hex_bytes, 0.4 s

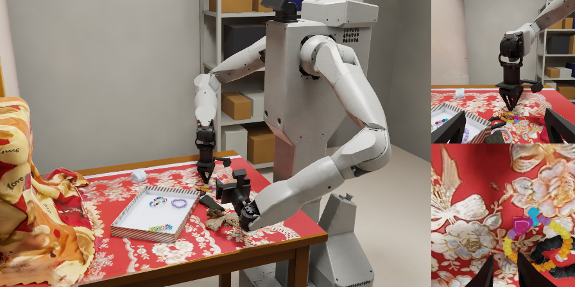R -39 840 1846, 1 100 1, -21 1 -98, 23. L 41 701 1549, -33 -25 91, 94 0 34, 75. Camera 875, 0 34 94, 100 0 0

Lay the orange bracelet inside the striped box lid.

7FB8198F97DC80C816FFF80080080080080080029D
